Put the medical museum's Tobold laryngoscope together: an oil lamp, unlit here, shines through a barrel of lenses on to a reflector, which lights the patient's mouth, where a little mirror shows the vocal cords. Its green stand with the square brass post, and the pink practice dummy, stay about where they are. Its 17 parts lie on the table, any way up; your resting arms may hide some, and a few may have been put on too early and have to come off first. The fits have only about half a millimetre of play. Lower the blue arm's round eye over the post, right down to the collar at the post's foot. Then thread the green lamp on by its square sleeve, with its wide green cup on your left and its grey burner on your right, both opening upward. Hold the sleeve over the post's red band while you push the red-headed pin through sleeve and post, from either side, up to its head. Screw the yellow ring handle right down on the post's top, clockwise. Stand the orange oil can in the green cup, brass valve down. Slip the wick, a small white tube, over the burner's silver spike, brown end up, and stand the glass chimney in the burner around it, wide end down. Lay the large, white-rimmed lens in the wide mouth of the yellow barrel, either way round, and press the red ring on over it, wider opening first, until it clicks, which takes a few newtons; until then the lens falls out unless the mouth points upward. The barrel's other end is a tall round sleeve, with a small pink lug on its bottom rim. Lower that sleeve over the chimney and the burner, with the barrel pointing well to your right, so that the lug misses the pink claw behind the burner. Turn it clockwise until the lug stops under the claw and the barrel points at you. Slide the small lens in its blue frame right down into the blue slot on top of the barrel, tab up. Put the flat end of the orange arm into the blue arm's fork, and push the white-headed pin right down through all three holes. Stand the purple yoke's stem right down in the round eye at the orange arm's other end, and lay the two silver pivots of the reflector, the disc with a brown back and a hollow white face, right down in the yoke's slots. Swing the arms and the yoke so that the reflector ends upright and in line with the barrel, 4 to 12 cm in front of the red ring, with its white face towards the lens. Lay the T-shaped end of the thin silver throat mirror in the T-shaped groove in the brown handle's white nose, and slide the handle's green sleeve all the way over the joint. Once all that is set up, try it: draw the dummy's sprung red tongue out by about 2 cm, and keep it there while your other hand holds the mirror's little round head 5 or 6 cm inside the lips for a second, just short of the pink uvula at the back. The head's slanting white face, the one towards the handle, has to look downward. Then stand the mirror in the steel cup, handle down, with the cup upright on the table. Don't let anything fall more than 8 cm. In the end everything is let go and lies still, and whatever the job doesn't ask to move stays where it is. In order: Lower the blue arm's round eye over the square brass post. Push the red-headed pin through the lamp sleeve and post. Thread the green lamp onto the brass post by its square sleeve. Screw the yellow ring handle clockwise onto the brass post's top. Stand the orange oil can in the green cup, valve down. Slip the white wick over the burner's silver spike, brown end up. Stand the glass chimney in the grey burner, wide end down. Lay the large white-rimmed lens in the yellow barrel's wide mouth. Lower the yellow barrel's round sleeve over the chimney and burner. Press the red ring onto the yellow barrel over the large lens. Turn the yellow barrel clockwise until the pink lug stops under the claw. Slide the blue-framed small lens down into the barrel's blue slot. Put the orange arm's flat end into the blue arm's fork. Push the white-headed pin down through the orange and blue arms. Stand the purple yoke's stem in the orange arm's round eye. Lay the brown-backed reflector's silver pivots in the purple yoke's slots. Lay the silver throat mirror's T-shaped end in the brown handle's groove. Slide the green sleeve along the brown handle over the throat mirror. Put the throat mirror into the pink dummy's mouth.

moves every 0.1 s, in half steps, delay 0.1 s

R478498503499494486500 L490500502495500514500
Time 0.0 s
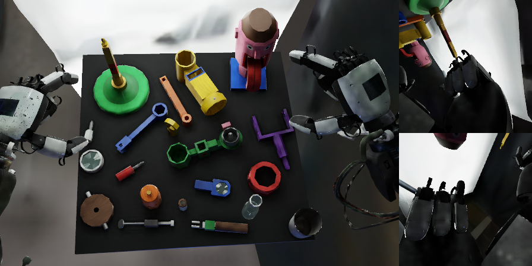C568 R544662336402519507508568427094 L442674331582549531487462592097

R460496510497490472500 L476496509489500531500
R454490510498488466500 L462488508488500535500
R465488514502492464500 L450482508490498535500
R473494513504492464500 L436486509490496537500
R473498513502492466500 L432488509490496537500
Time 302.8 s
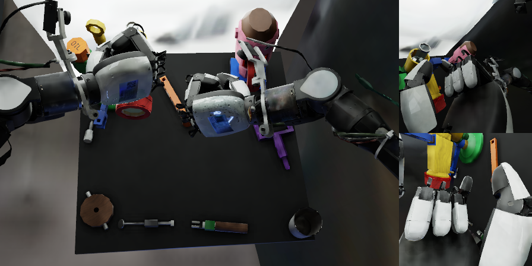C568 R503674343486587548591493541042 L470653353500562579600500499016

L498514498
L498514498
L498514498
L498512498
L498512498
L498512498
L498512498
L498512498
L498512498
L498502498
L500492496
L500492498
L502488500
L502488502
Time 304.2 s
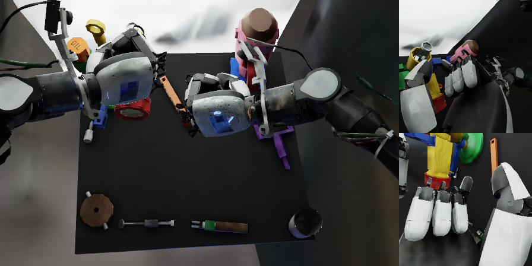C568 R503674343486587548591493541042 L470654353498564577600502500016

L500488502
L500488502
L502490502
L500492500
L500496500
hold
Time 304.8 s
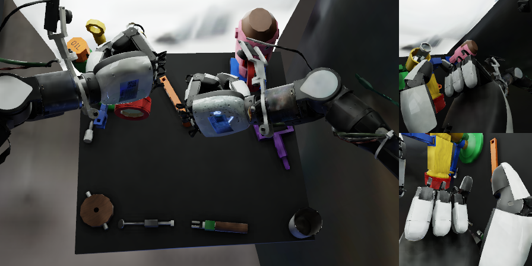C568 R503674343486587548591493541042 L470653353499564577600502500016

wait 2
L500498500500504500490
L500496500500508500490
L500502500
L498508502
L500512500
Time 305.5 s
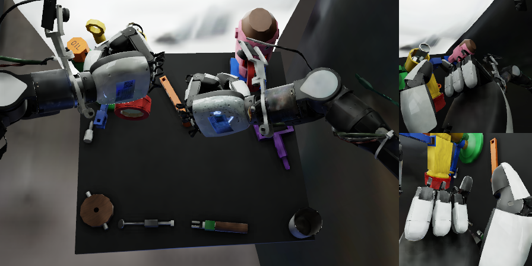C568 R503674343486587548591493541042 L470652353502563577600501497016

L500514500
L500510500
L500508500
L502504500
L502504500
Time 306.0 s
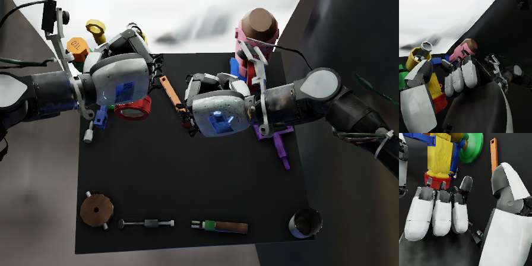C568 R503674343486587548591493541042 L469654353502563577600501497016

L502502500
L504502500
hold
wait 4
L500506500
L500512500498498502490
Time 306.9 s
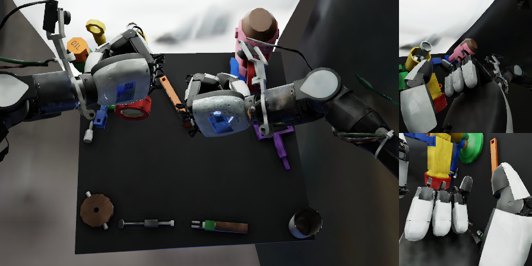C568 R503674343486587548591493541042 L470654353502563577600501497016

L500516500
L502514500
L500516500
L500516500
L500510500
